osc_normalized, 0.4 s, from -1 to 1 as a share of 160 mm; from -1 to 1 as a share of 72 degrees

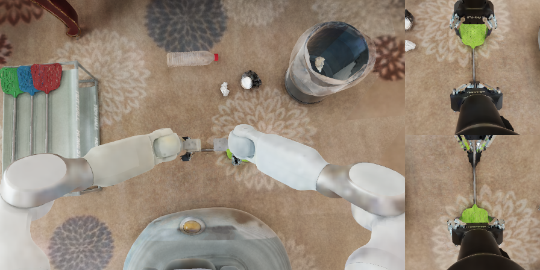R 393 -182 20, 1 -4 -100, 100 -3 1, 91. L 394 -14 20, 1 -29 -96, -100 0 -1, 5. Camera 309 -32 1063, 14 -2 -99, -4 -100 1

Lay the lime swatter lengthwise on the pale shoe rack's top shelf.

[0.002, -0.004, 0.001, -0.004, -0.003, 0.000, -0.01, 0.000, -0.002, -0.002, -0.002, 0.003, 0.000, 1.00]
